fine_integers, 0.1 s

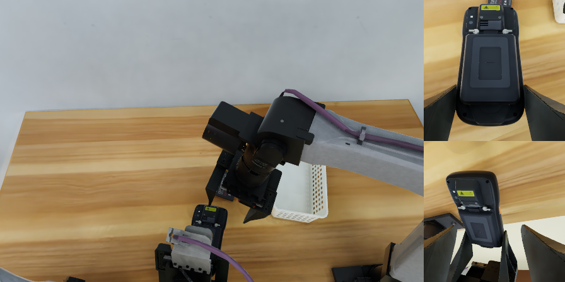R 145 9 155, 1 16 -99, -46 -88 -15, 73. L 60 73 111, 82 -29 -50, -27 -96 11, 72. Camera -52 85 725, 52 -8 -85, -8 -100 4
14464,919,15503,-28972,6999,449,7321,5983,7320,11092,25236,-2702,14251,7157

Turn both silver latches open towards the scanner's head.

13719,3088,13728,-29727,6343,1896,7316,5896,7795,8875,23906,-3913,16380,3019
